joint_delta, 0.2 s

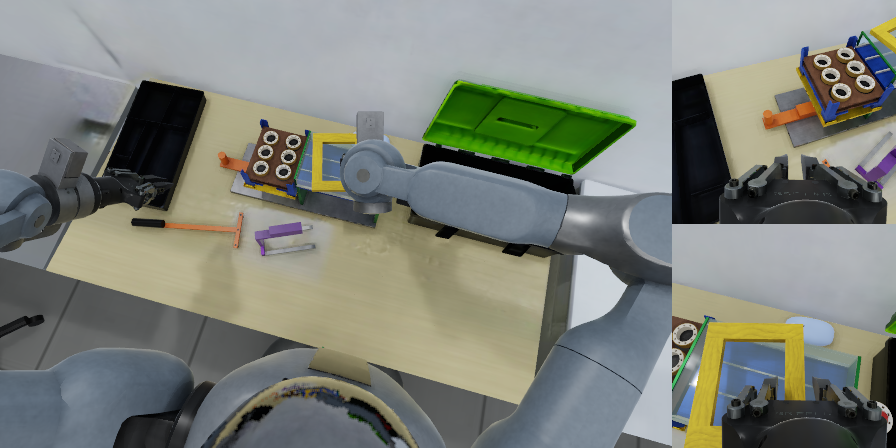R joints -141 -70 106 103 149 -13 67, 517 56 183, 48 13 -87, 26 -97 0, 37. L joints 51 54 22 -125 -105 0 23, 346 423 232, 54 -20 -82, -34 -94 1, 15. Camera 124 8 948, 30 8 -95, 25 -97 0

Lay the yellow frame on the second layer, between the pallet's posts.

R529519520544528499525501 L500500500500500500500499
